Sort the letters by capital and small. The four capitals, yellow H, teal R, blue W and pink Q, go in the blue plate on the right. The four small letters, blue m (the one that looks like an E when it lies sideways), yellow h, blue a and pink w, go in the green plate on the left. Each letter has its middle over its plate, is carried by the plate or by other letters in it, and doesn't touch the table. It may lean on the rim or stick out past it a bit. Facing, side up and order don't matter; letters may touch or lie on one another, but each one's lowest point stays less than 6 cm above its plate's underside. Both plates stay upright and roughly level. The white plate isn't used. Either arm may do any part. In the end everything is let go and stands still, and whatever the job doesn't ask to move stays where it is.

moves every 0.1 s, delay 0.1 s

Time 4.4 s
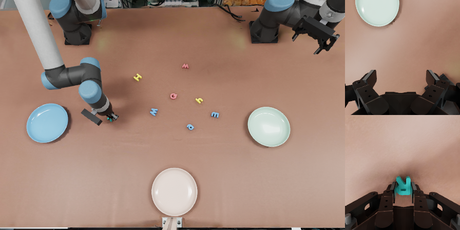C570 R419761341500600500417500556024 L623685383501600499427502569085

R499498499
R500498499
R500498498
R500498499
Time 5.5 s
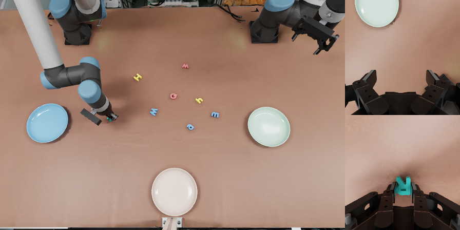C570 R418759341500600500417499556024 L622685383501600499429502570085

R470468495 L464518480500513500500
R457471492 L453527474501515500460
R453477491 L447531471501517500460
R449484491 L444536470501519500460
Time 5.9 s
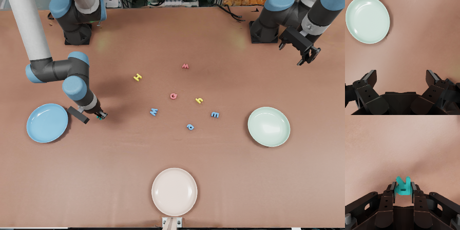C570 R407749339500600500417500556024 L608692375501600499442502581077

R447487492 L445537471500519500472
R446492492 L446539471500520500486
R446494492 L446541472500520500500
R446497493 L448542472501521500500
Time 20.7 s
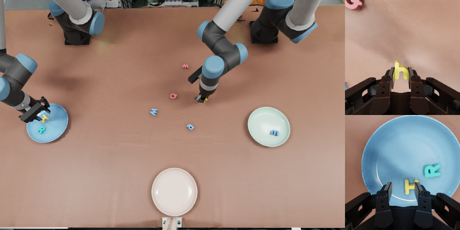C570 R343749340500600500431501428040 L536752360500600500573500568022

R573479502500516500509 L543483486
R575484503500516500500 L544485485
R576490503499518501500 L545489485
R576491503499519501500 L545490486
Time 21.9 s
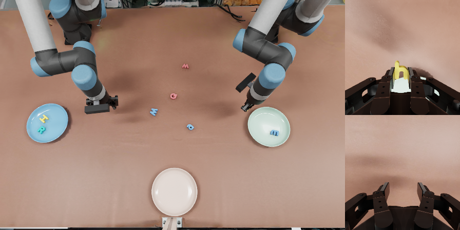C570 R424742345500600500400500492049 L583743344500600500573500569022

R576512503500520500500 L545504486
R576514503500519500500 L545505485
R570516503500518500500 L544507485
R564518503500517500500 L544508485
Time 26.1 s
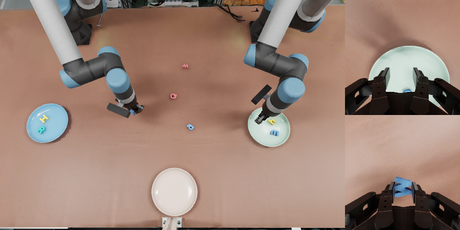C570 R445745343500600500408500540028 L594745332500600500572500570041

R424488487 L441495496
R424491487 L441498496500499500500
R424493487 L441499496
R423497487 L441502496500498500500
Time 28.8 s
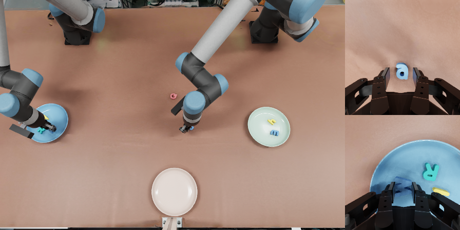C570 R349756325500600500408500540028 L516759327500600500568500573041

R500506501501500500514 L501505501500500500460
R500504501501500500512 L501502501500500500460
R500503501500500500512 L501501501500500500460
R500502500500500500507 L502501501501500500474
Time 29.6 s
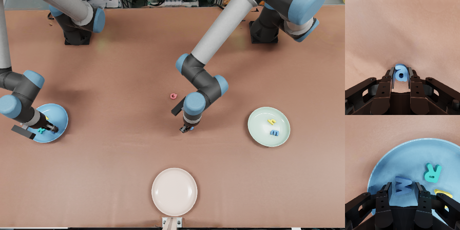C570 R349758326500600500408500540040 L516760327500600500569500573021

R502491501 L503492500
R504483502 L505484500
R517472505 L518473499
R529467507 L528467497
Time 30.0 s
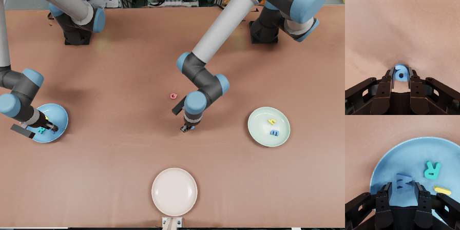C570 R350755326500600501408500540040 L517758327500600500569500573021

R550466513499501500509 L541469495
R562469517499502500509 L544474495
R572477521500502500509 L548481495
R574482521500502500500 L548483495
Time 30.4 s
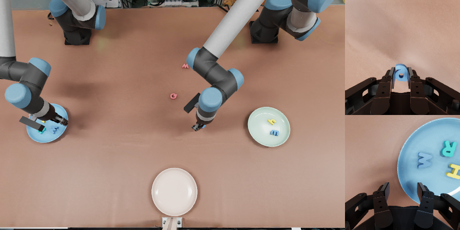C570 R368744331500600500409500541049 L531748326500600500569500573021

R575488522 L550488495
R575490522499502500500 L550489495
R575493523 L550491495
R576495523500503500500 L550492495
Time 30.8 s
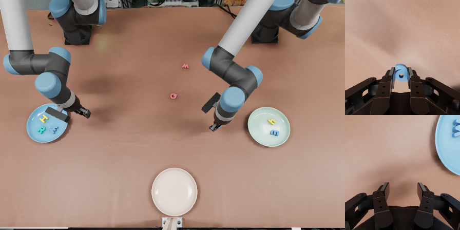C570 R395740339500600500410500543049 L549745324500600500569499573021

R576497523 L550495495
R575499522500503500500 L550496495
R575501522 L550497495
R575503521500502500500 L550498495
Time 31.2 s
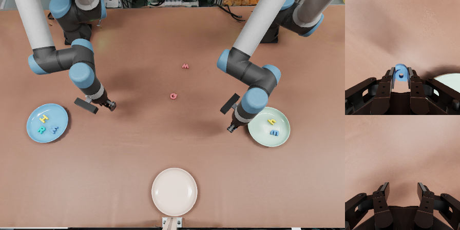C570 R422740347500600500411500546049 L567744322500600501569499573021

R576504521500502500500 L550500495
R575505521 L550502495
R575507521500502500500 L549504495
R575509521500502500500 L549506495
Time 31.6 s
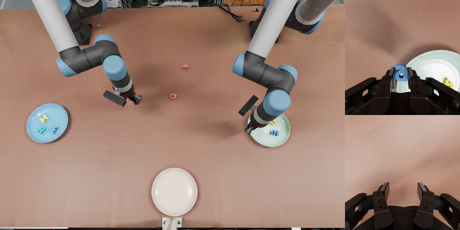C570 R450742355500600500412500548049 L585745321500600501569499573021

R575511521500503500500 L544509495
R575513521 L539512496
R569515519500502500500 L524512498
R563516518 L514512499
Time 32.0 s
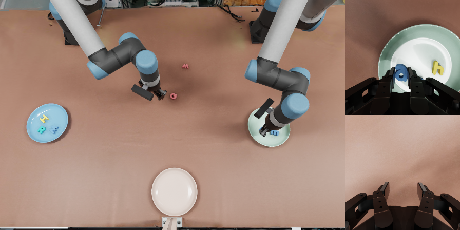C570 R476746363500600500414500550049 L600749319500600500569500573021

R549517514500502500500 L505507500
R540517511 L503504500
R524516506
R514513503
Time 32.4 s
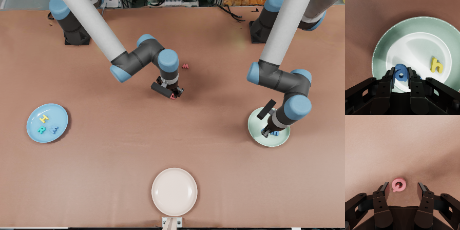C570 R494753368500600501415500552049 L602751319500600500569500573021

R505507501
R503502500
R502499499
hold
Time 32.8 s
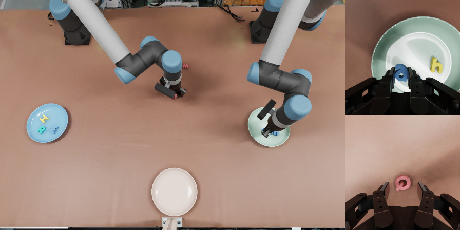C570 R496755368500600501415500552049 L602751319500600500569500573021

hold
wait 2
R499505500 L500505500
R499510500500501500500 L500510500
R499514501 L500515500
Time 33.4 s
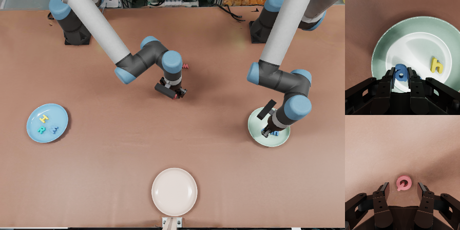C570 R496756368500600500415500552049 L602752319500600500569500573021

R499514501 L500515500
R498512501 L500513500
R498510501 L500509500
R498506501500500500460 L500505500500500500514
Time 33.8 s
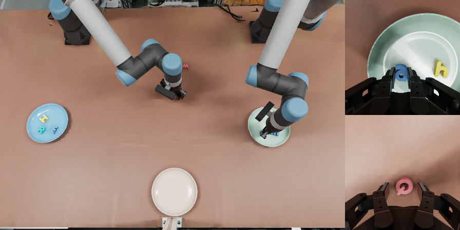C570 R496760368500600500415500553049 L602757319500600500569500573021

R498503501500500500460 L500503500500500500512
R498501501500500500460 L500502500500500500512
R498500501500500501465 L500501500500500500507
R499500501500500501472
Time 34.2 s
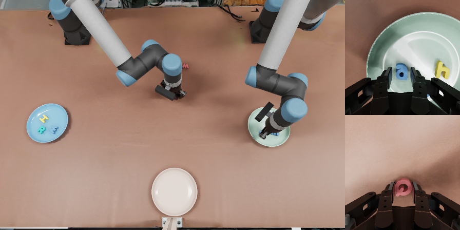C570 R496761368500600500415500553028 L602758319500600500569500573033

R498500501500500500472
R499501500500500500472
hold
hold
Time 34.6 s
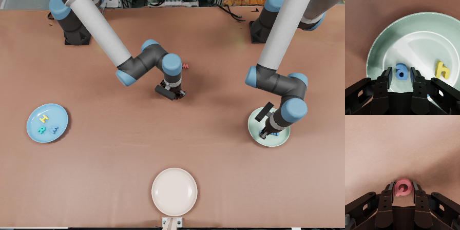C570 R496761368500600500415500553028 L602758319500600500569500573033

hold
hold
R497492500 L499492502
R495483500 L497483504
R482472497 L488473513500498500500
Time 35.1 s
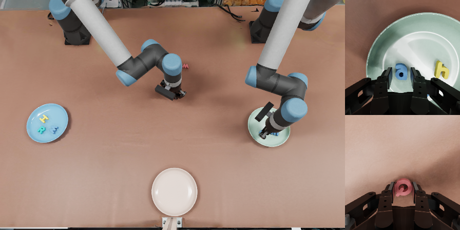C570 R496760368500600500415500553028 L602757319500600500569500573033

R471466494 L479468521500497500500
R450465490 L467469533500495500509
R438467488 L461473540500495500509
R428474486 L456480545500494500509
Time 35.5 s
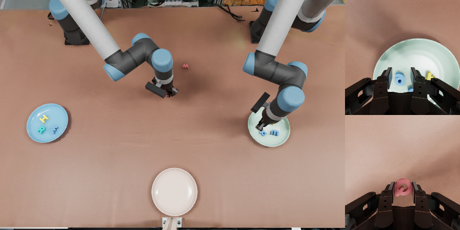C570 R483749366500600500415499553028 L594747328500600500565500576037

R427478486 L456484545499494500500
R426484486 L455488546499493500500
R425485486 L456490546499492500500
R425489485 L455493546500492500500
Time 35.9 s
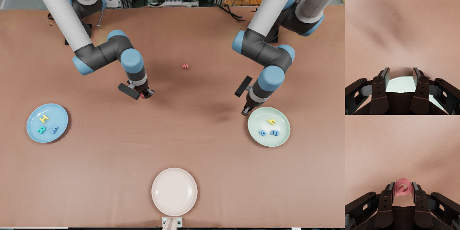C570 R460743362500600500415499553028 L580743342500600500560500580041

R425491485 L455495546500492500500
R425494485 L455497546500492500500
R425494486 L456498546500491500500
R425496486 L456499546499491500500
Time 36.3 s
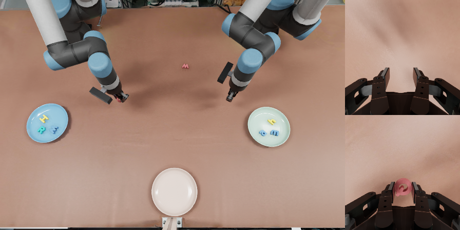C570 R433740356500600501415499553028 L564741359500600501551499586041

R425498486 L455500547499491500500
R425500486 L455502547499491501500
R425501486 L455503546500491501500
R425502486 L455505546500492501500
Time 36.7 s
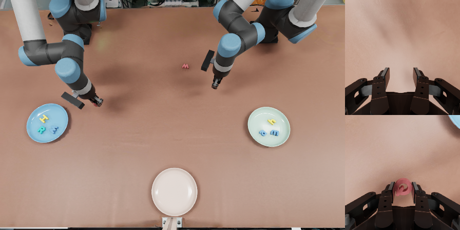C570 R402740351500600500415500553028 L546742378501600500540500592041

R425504486 L455505546500492500500
R425506486 L456508546500492500500
R426508486 L456510546500492500500
R431511487 L456513545499493500500
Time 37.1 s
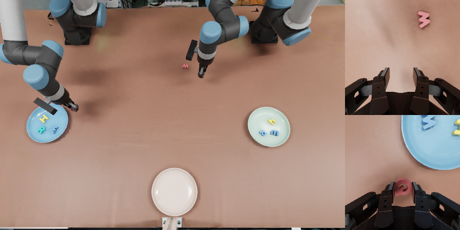C570 R375742346500600500415500553028 L531745395501600501530499595041

R436514488 L456515544499494500500
R449515490 L463516536500494501500
R459516491 L470516529500495501500
R477514494 L482514517500496501500
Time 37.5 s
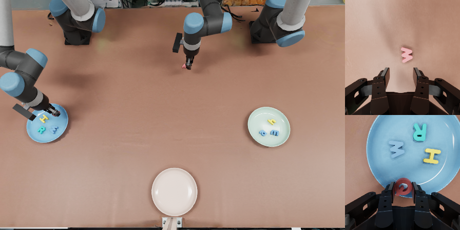C570 R354748342500600500415500553028 L517751409500600500522500597041

R486512496 L488512510
R496506498 L495506503
R498502499 L497502502
hold
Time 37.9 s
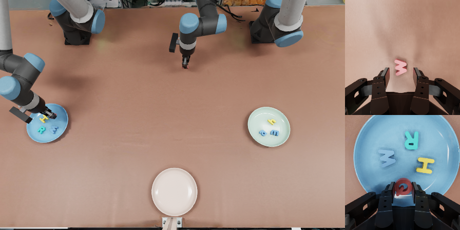C570 R349751341500600500415500553028 L513755413500600500520500598041

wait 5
R500505499 L499504499500497500500
R500510499 L498508498500495500500
R500514500 L498513498500495500500
R500514501 L499513499500496500500
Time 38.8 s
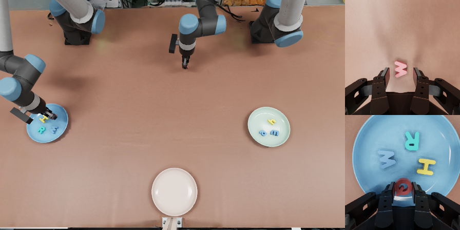C570 R349753340500600500415500553028 L513756413500600500517500599041

R500512501 L500512499
R500510501 L501510500
R500507501501500500514 L502505500500500499460
R500505502501500500512 L502502500500500499460
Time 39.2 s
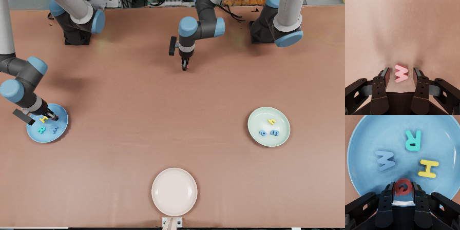C570 R349757340500600500415500553028 L512760413500600500514500599041

R500503502500500500512 L502501499500500499460
R500501501500500500507 L501501499500500500473
L501501500500500500479
L501501500500500500479
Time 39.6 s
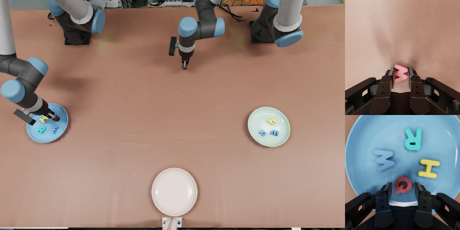C570 R349758341500600500415500553041 L512760413500600500514500599021

L501501500500500500479
hold
R500492501 L503492498
R501483501 L505483497
R502469502 L514472488
